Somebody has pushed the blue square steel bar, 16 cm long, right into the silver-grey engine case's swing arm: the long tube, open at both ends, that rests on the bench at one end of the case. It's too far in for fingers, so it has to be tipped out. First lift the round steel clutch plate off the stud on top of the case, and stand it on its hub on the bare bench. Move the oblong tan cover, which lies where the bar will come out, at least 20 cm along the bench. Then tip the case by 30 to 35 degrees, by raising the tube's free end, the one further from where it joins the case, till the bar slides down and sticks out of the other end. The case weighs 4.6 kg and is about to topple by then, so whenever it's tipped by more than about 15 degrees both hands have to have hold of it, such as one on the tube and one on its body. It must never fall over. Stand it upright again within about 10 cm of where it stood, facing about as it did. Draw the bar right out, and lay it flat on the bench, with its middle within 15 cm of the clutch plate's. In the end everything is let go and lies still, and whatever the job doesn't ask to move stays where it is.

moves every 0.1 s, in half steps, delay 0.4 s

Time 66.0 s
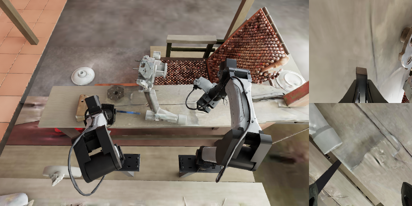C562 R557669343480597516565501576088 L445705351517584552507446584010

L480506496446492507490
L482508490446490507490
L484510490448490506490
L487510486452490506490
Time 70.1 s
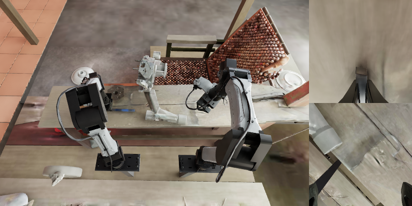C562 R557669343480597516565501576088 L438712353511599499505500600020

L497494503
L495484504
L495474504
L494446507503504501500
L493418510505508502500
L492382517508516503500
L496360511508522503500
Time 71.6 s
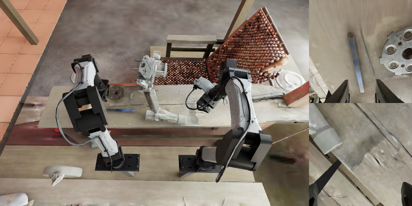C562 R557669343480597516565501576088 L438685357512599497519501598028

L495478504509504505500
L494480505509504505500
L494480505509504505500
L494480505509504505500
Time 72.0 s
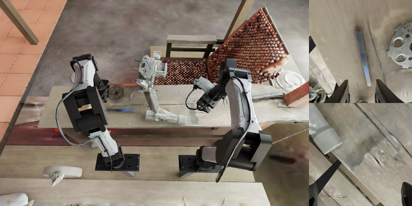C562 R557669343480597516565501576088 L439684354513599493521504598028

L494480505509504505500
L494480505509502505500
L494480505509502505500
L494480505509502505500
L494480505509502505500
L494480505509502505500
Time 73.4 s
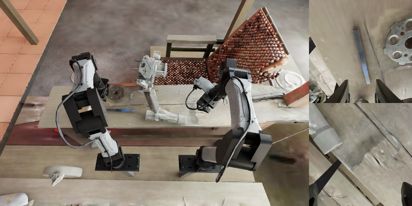C562 R557669343480597516565501576088 L439681355511599497523500597029

L496504500
L496504500
L496504500
L496504500
L496504500
L497504499
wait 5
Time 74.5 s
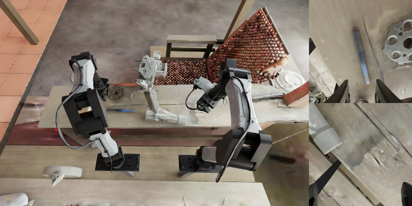C562 R557669343480597516565501576088 L438681355511599498523500597029

hold
hold
hold
hold
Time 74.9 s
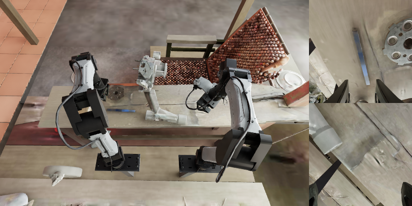C562 R557669343480597516565501576088 L438681355511599498523500597029

done
